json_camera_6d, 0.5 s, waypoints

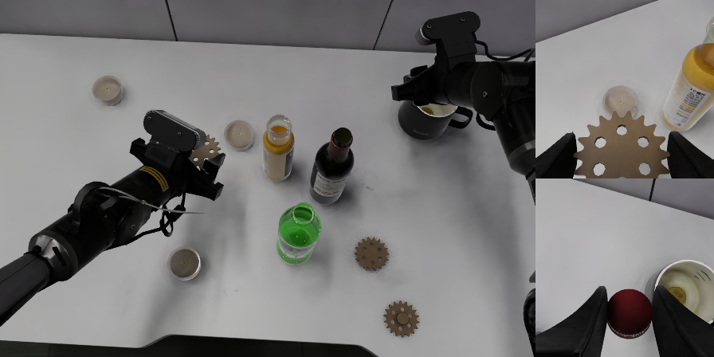R 234 -151 761, -17 -23 96, 97 -21 12, 29. L -104 -42 765, 38 -39 84, 86 48 -16, 60. Camera 865, 0 -34 -94
{"right": {"position": [0.234, -0.151, 0.761], "rotation": [-0.178, -0.950, -0.258, 0.969, -0.214, 0.120], "gripper": 0.029}, "left": {"position": [-0.104, -0.042, 0.765], "rotation": [0.343, -0.784, -0.518, 0.860, 0.483, -0.162], "gripper": 0.060}}

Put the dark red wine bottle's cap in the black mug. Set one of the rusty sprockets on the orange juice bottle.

{"right": {"position": [0.295, -0.158, 0.833], "rotation": [-0.091, -0.992, -0.088, 0.995, -0.095, 0.042], "gripper": 0.000}, "left": {"position": [-0.025, -0.049, 0.696], "rotation": [0.408, -0.722, -0.559, 0.765, 0.605, -0.222], "gripper": 0.019}}
